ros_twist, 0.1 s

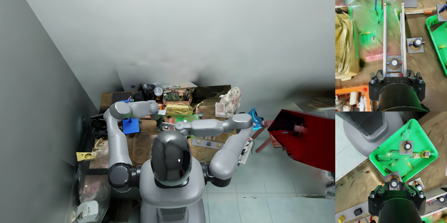R 308 -88 93, 0 -1 -100, 62 78 -1, 28. L 502 30 26, -7 -26 -96, -96 26 0, 65. Camera -193 9 1502, 49 -1 -87, -6 -100 -2

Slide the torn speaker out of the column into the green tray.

right_twist: {linear: {x: -0.052, y: 0.060, z: -0.031}, angular: {x: 0.01, y: 0.03, z: 0.00}}
right_gripper: {position: 0.000}
left_twist: {linear: {x: 0.000, y: 0.000, z: 0.000}, angular: {x: 0.00, y: 0.00, z: 0.00}}
left_gripper: {position: 0.024}
